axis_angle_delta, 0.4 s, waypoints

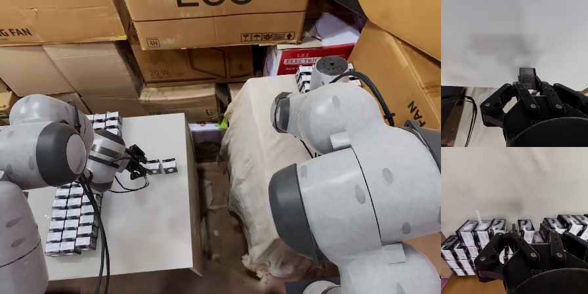R 502 -379 280, 0 -21 -98, 100 1 -1, 57. L 521 219 57, 3 -50 -87, 100 8 -1, 32. Camera 71 -22 1136, 43 -4 -90, -8 -100 0

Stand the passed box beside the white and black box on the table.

right position: 0.0 -1.2 -3.2; rotation: -0.09 -0.43 0.90 1.7; gripper: 5.7
left position: 0.2 -0.6 -1.7; rotation: -0.16 -0.89 0.43 0.4; gripper: 0.0
